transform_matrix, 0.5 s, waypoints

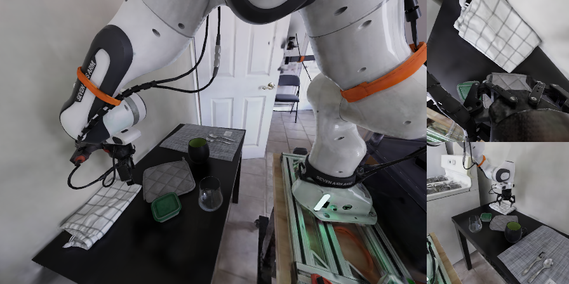R 647 128 80, -1 3 -100, 66 -75 -3, 87. Camera 213 416 481, 28 -80 -54, -95 -30 -4
matrix: 0.753 0.658 -0.010 0.647 0.658 -0.753 0.026 0.128 0.010 -0.026 -1.000 0.080; gripper: 0.087

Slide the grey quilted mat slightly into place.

matrix: 0.752 0.660 0.000 0.655 0.660 -0.752 0.001 0.134 0.000 -0.001 -1.000 0.012
